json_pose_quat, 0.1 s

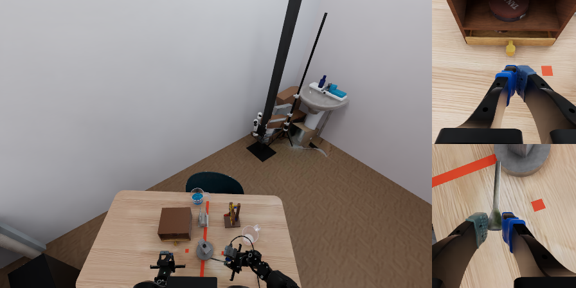R 201 -126 103, 12 62 -78, 94 -33 -11, 16. L 224 162 102, 82 3 -57, 4 -100 1, 1. Camera -54 -70 1204, 71 1 -71, 2 -100 1
{"right": {"position": [0.201, -0.126, 0.103], "rotation": [0.234, -0.779, -0.531, -0.237], "gripper": 0.016}, "left": {"position": [0.224, 0.162, 0.102], "rotation": [0.007, -0.885, -0.021, -0.465], "gripper": 0.001}}

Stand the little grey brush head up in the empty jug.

{"right": {"position": [0.215, -0.155, 0.131], "rotation": [0.185, -0.819, -0.506, -0.198], "gripper": 0.000}}
